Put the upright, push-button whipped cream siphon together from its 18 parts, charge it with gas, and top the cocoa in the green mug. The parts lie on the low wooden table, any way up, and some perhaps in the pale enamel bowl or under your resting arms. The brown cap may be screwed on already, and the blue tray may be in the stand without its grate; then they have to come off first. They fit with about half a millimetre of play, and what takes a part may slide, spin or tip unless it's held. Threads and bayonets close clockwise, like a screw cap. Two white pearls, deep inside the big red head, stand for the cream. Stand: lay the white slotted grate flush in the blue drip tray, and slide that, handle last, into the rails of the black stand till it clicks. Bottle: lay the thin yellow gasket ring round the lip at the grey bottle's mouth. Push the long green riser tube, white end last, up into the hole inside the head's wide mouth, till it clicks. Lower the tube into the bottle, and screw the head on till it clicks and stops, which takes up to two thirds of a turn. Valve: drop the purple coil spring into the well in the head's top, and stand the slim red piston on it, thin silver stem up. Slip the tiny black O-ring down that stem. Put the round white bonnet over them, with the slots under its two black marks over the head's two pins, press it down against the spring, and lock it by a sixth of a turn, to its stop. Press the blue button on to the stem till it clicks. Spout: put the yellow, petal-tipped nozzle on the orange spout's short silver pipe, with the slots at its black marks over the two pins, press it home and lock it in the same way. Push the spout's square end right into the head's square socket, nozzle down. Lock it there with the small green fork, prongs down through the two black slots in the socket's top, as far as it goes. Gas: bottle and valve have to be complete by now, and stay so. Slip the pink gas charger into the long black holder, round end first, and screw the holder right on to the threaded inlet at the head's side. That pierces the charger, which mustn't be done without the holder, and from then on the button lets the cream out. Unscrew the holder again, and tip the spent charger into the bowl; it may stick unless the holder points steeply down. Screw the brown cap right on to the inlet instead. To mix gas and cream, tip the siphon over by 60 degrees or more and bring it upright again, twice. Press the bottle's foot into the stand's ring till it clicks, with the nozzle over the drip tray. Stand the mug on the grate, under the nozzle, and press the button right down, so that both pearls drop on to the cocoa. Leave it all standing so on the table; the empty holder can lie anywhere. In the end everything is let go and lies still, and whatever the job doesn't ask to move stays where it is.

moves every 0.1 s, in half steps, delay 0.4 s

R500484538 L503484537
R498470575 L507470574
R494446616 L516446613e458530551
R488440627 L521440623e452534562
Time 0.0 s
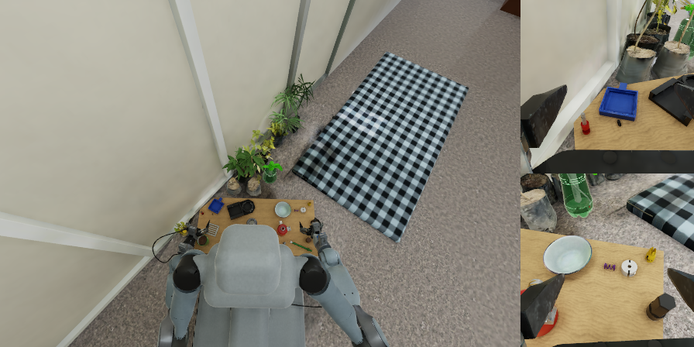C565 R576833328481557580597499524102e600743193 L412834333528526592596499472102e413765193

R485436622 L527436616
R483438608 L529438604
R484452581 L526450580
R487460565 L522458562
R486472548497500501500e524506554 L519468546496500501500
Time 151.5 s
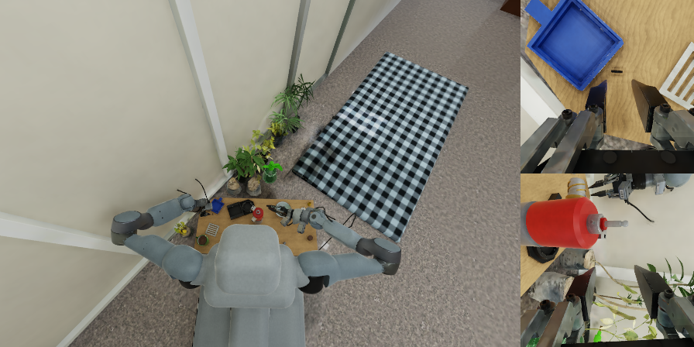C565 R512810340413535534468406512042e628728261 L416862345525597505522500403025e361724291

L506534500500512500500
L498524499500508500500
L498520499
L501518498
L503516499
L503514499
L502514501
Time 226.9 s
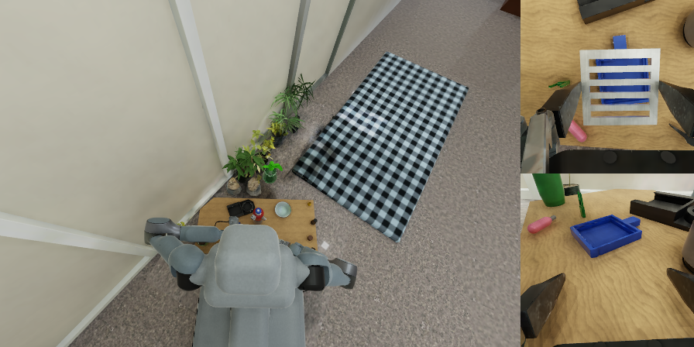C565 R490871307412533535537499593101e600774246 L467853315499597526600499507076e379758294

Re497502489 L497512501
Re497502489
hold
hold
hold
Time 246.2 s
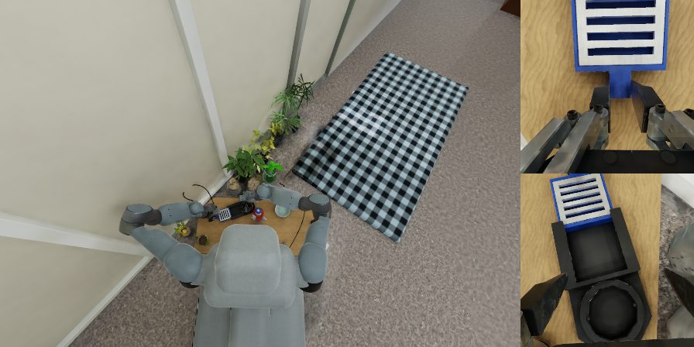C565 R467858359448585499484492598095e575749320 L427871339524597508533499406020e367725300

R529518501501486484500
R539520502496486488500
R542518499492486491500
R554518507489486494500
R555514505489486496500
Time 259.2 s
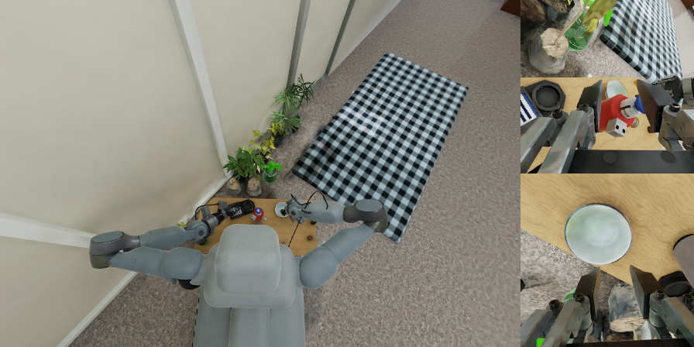C565 R539841342486596524422504437032e616710300 L475798341566549557572437471035e353715269

R499520445497484497500
R495534418494486500500e496510505
R492546390491486501500e494522504
R486554369489484501500
R475556365487484500500
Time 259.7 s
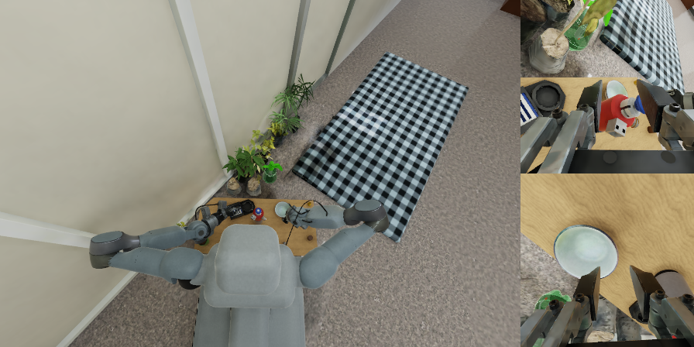C565 R541845332487597523437510423032e615711300 L475798341566549557572437471035e353715269

R468552378487486500500
R466546392489486501500
R470536417493490502500e484554505
R476528433493492502500e488546498
R485516468
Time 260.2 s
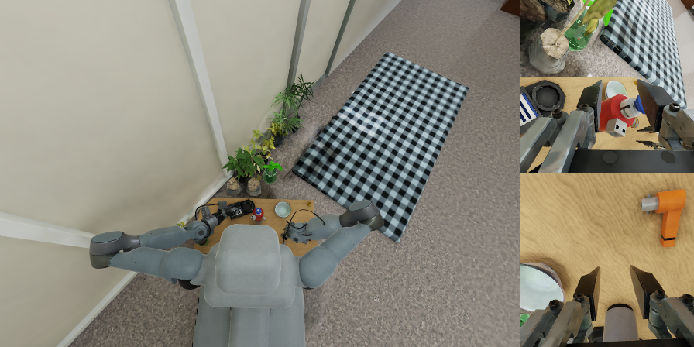C565 R537858304485598514448504415032e613719302 L475798341566549557572437471035e353715269

R492504493
R497500503
R497500503
R497500503
R497500503
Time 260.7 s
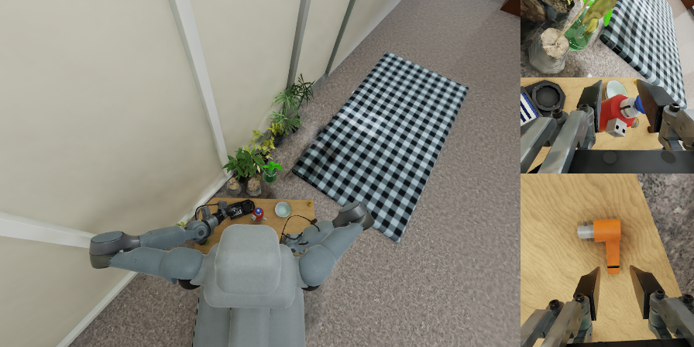C565 R533863291484598509453500412032e609728304 L475798341566549557572437471035e353715269

R496498501
R496498501
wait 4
R496516501
R495530503
R499532504
R499526502
R497522501
R497518501
R499512502
R499512502
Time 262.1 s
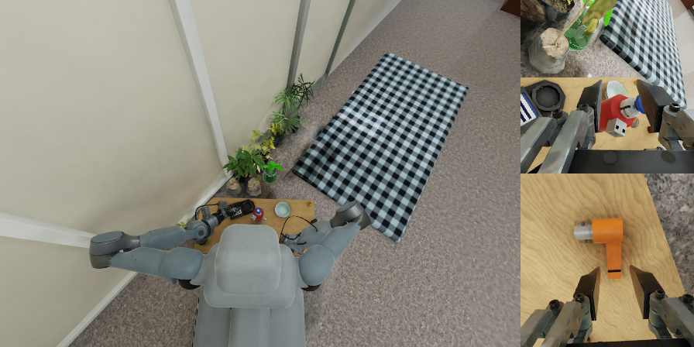C565 R532868292483598509453500412032e607731305 L475798341566549557572437471035e353715269

R497514501
R497516501
R497514501
R499510502500500500468
R500504500500500500468
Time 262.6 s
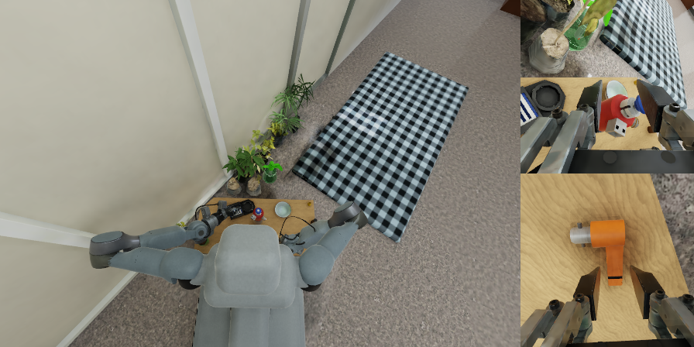C565 R531872292483598509453500412032e606734306 L475798341566549557572437471035e353715269

R500502500500500500479
R500500500500500500485
R500500500500500500485
R500500500500500500485
hold
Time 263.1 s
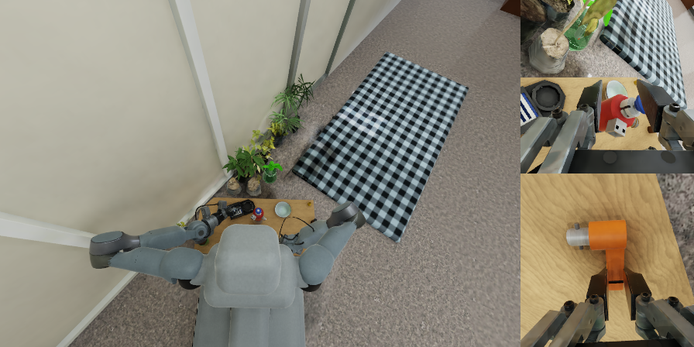C565 R531874292483598509453500412016e606734306 L475798341566549557572437471035e353716271

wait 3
R504466508500504500490 L513510511
R510432516499508502490 L529520522
R520406547501524509490 L529524526
R532398569500536513490 L522524524
R534394589502542513490 L518522523
R523392598503542516490e566430395 L518522521
R513392603503540518490e552448399 L524524525
R507394606500542519490 L527528528
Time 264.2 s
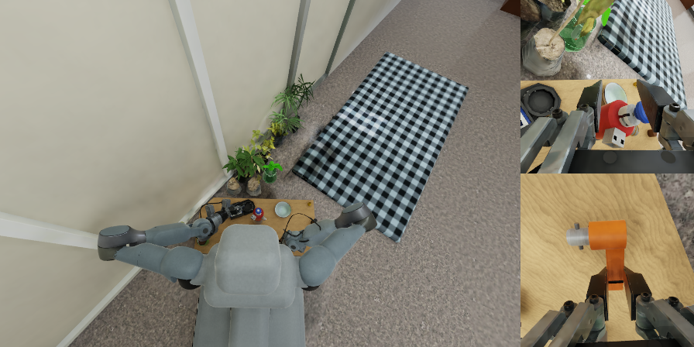C565 R535858299480597511440497420016e614723298 L481801345566548557572437471035e356721278

R498396609502542520490 L515520518
R495400610502542520490 L502510507
R489412597501536517490 L496506501
R489424591501534515490 L497504501
R490446568500526513490 L497504501
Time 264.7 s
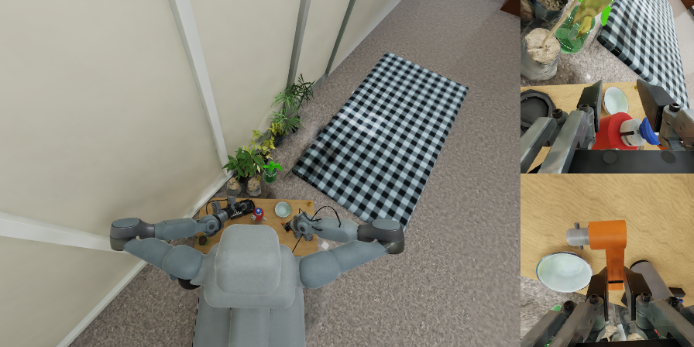C565 R539832323472594519416485448016e626709278 L487806350566548557571437470035e359727286

R491462552499518508490
R489468545499516508490
R486464548499518510490
R488466544499520510490
R488468544499518510490
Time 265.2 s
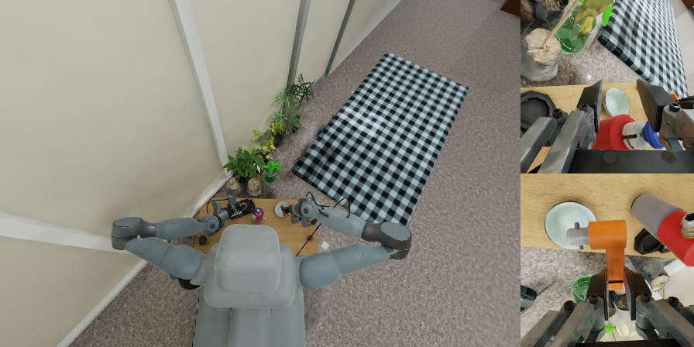C565 R536816341466591525408473472016e628706275 L487806351566549557572437471035e360727287

R486472537499516510490
R487474540499516508490
R484476537497518510490
R481474540498518512490e496510513
R478476541498520512490e496512513
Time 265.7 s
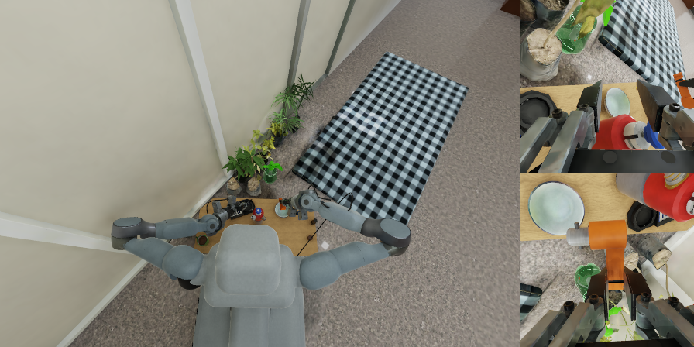C565 R532809351462588529407464488016e626705278 L487806351566549557572437471035e360727287

R475480538496520513490
R472482533496518513490
R475484532496520513490
R474488529496520513490
R472492527496520513490
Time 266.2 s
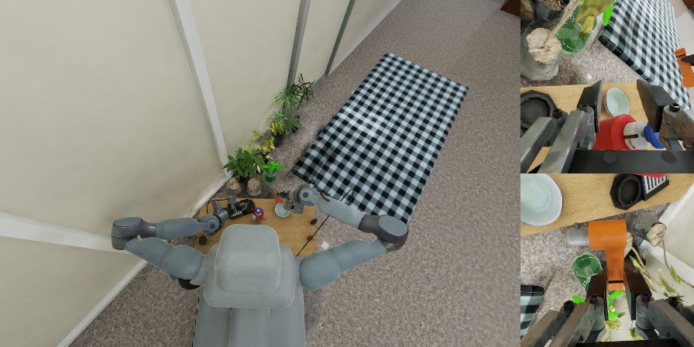C565 R526803359458585533411455504016e625706282 L487806351566549557572437471035e360727287

R470496522496518513490
R468498519495518515490
R467500517493518515490
R468504515493518515490
R465506512495518515490e491528514
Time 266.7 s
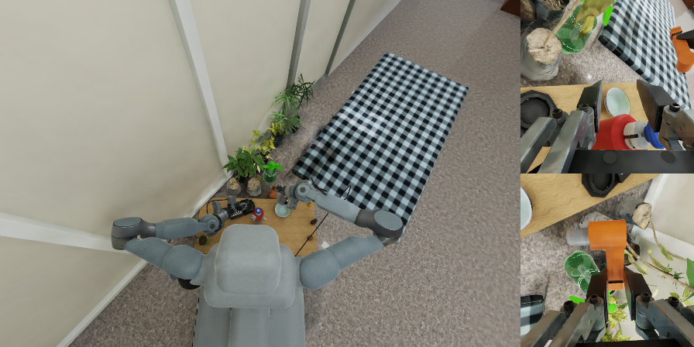C565 R519800366455581538419445521016e623707288 L487806351566549557572437471035e360727287

R466512508495520515490e492532512
R463518503492518516490
R461520498492518516490
R464524494492518516490
R462528488492516516490
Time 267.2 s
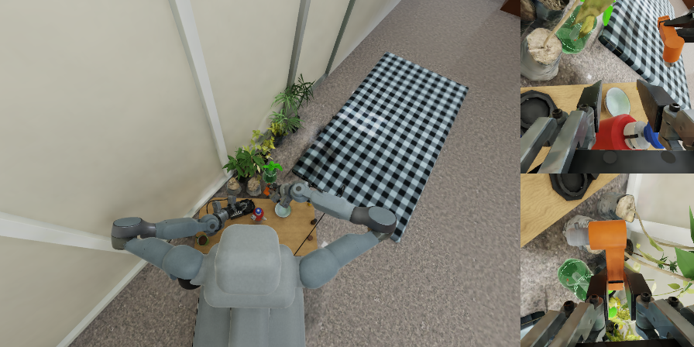C565 R511801370451577542432437537016e620712293 L487806351566549557572437471035e360727287

R463534484492516516490
R462536481492516516490
R463540477491516516490
R466542476491516516490
R480526485495510509490
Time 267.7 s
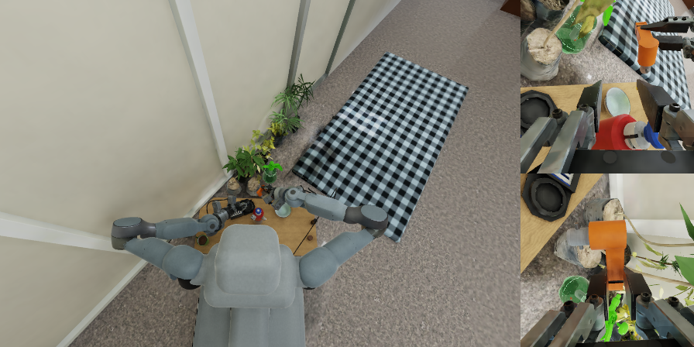C565 R502807368447572546449430551016e617719296 L487806351566549557572437471035e360727287

R494512494e497518495
Re502510494
hold
hold
hold
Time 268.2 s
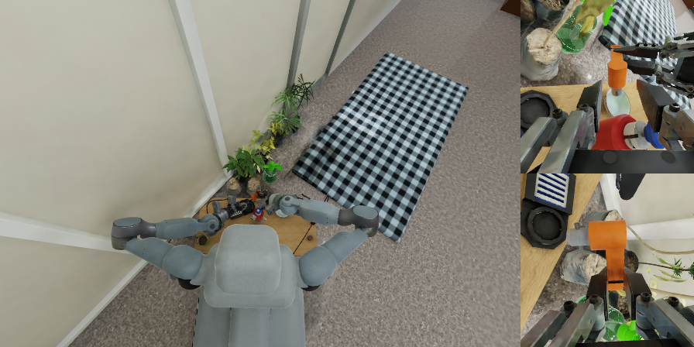C565 R496814364445569547461429559016e615726298 L487806351566549557572437471035e360727287

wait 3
L510508509
L517514518
L518516521
L510512516
L508510513
L509508511
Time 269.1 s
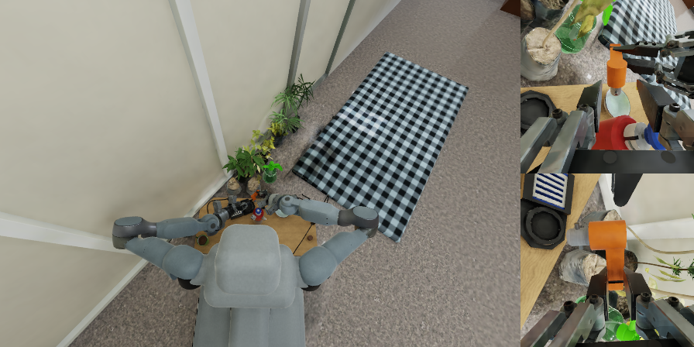C565 R496814364445569547461429559016e615727297 L489808352566549557572437471035e361728288

L509508511
L507508511
L507508511
L509508511
L506506508
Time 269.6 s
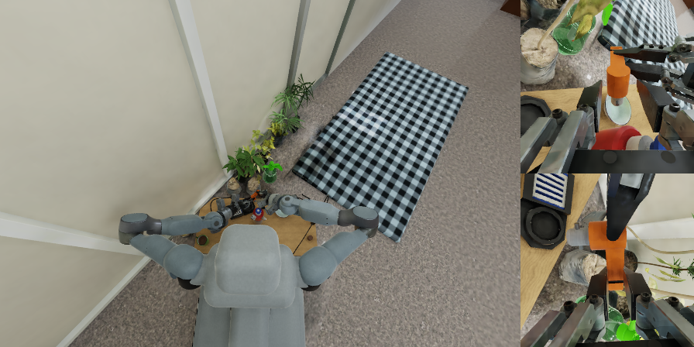C565 R496814364445569547461429559016e615727297 L492810355566549557572437471035e364732293

L501502504500498500465
L497500501500498500465
L500500500500500500475
L500500500500500500477
L500500500500500500477
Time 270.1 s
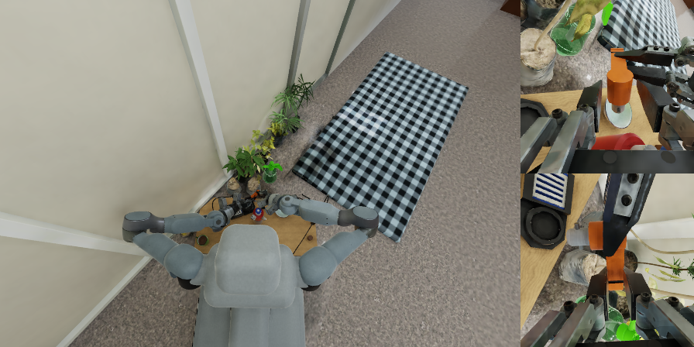C565 R496814364445569547461429559016e615727297 L493812357566549557572437471025e366733295

L500500500500500500477
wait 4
R500500500500500500514
R500500500500500500511
R500500500500500500509
hold
hold
hold
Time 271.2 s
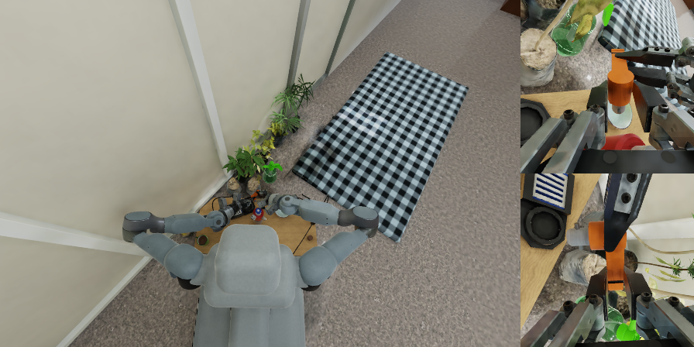C565 R496814364445569547461429559024e615727297 L493812357566549557572437471024e366733295

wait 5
R525490487497502501513
R550478476493506502513
R582508483480516502510 L499484497487488481490
R597540494471524505500 L499466497475476462490
R614562504467530504500 L497454497467472453490
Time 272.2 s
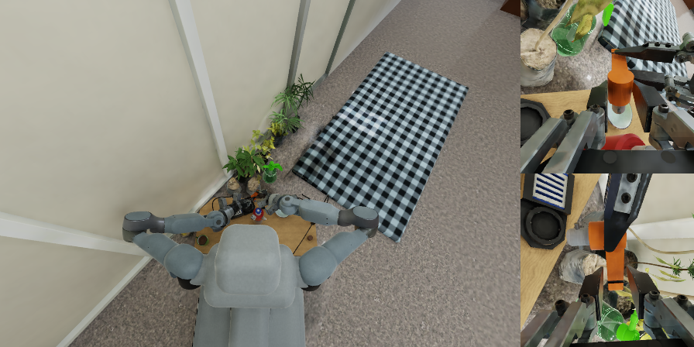C565 R497814364445569547462429559029e616727295 L493812357566549557572437471024e365733294

R616566504467530504500 L499450496464472450490
R614564504470530503500e516508457 L497448497464472448490
R618566505468532500500e512512462 L497448495462474448490e483512455
R617566503468534500500 L497450495462476448490e486512453
R616564504470534501500 L499448496464478448490
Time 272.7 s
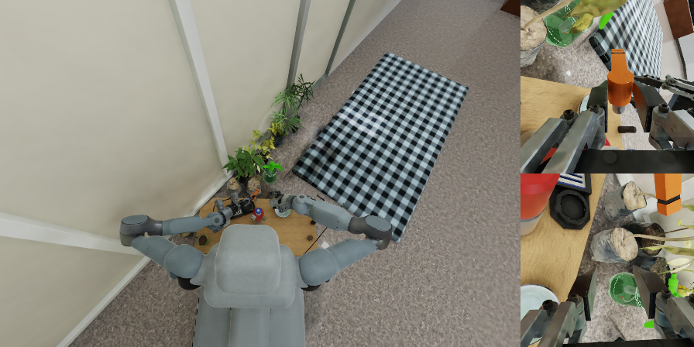C565 R521823361451577540479445581039e623723283 L493804356569541559550414501024e363734289

R619564503471536499500 L499460496471482459490
R619564503473536498500 L497468495478488470490
R617564503473536498500 L499482496489494484490e496512473
R620566501473536498500 L498492499e497516476
R618566505474536496500
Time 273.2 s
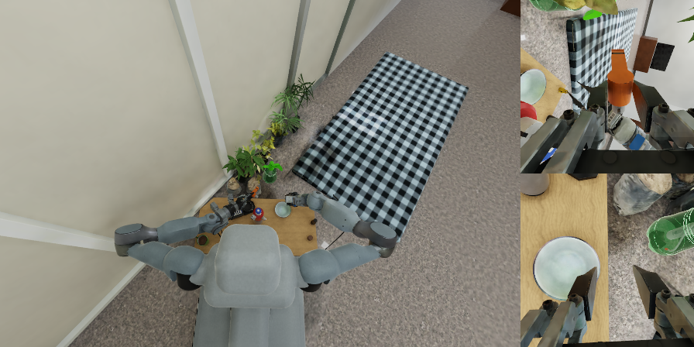C565 R550839361460587530505470595039e625725277 L493793356572529563505407537024e360736280

R617564503475538494500e489532509 L503496499
R606558503478534495500e489534509 L503496497
R592552503482532496500 L503496497
R573542501485524495500 Le501514484
R557532500489518496500 Le502518480
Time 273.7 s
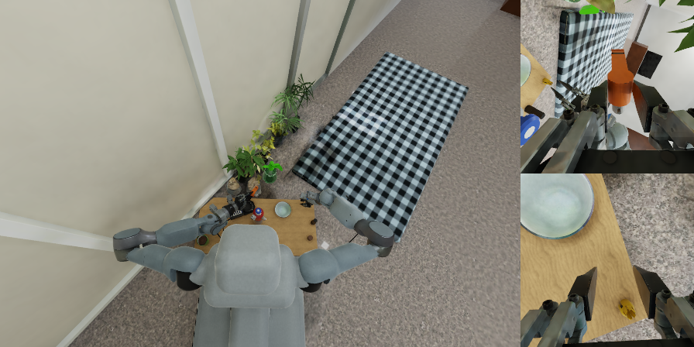C565 R579854361471594520535491593039e624728279 L492791355572527564497409542024e359738276

R529516501494510498500
R509508499
R496502501
R496502501
R496500499
